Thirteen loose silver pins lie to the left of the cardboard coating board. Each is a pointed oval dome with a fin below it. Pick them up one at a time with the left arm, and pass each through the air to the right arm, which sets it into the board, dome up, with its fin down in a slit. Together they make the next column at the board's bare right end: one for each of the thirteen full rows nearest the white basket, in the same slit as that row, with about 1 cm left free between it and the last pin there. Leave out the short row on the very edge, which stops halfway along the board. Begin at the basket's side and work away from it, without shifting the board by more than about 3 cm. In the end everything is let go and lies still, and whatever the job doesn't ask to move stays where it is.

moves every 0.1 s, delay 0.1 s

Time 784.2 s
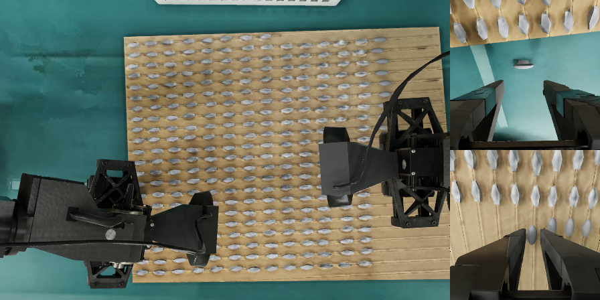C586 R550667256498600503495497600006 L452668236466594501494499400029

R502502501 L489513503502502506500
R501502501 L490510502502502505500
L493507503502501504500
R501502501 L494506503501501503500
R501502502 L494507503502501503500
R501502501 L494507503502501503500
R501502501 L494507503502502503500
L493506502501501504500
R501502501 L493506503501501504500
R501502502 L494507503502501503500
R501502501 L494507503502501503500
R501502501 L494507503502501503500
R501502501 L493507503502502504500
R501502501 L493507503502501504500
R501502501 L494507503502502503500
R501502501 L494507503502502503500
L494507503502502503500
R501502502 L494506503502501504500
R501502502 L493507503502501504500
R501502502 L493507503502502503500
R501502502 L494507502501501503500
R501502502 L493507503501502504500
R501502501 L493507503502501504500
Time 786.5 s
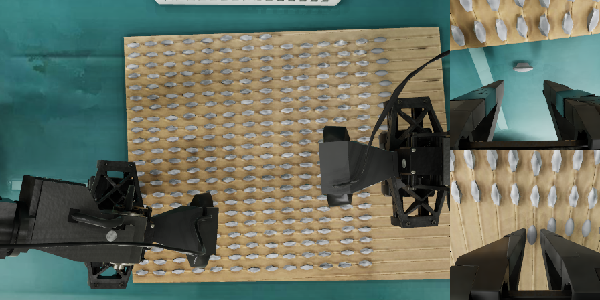C586 R550667256498600502495498600006 L452668236466594501494499400029

R501502500 L493507503502501504500
R501502501 L494507503502501503500
L494507502501502503500
R501502500 L494507502501501503500
R501502501 L494507503502501503500
L493507503502502504500
R502503501 L491509504502501505500
R502504502500500498500 L490513505503501506500
R501506502 L488516505503501507500
R502508502501500497500 L488519506504501508500
R501507501 L489517506503501507500
R501506500 L490517505503501507500
R500506501 L490518504502501506500
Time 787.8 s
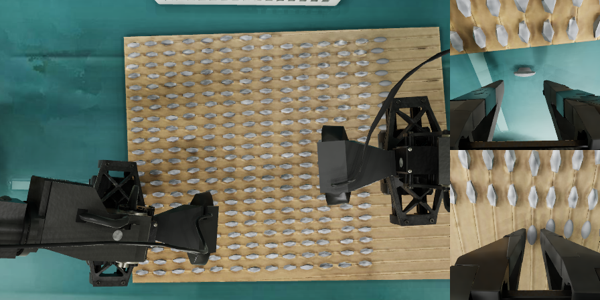C586 R551669257500600503495497600006 L451670236463593502494499400029

R500507500 L490517504502501506500
R501507500 L491516504502502506500
R501506500500501498500 L490516504502502506500
R502505500 L491514504502502505500
R502504500 L491511504502501505500
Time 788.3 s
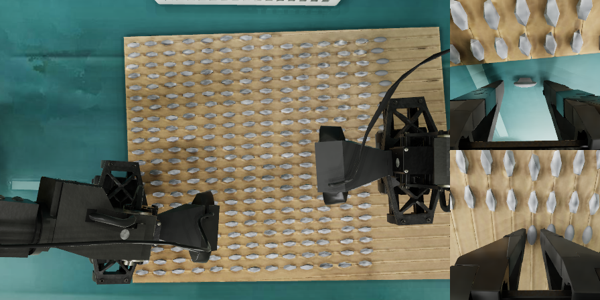C586 R550670257500600503495497600006 L451673236462592502494500400029

R500502500 L490510504502502505500
R500501500500501500500 L490510504502502505500
L490510504502501505500
L491510504502501505500
L490510504502501505500
L490510504502502505500
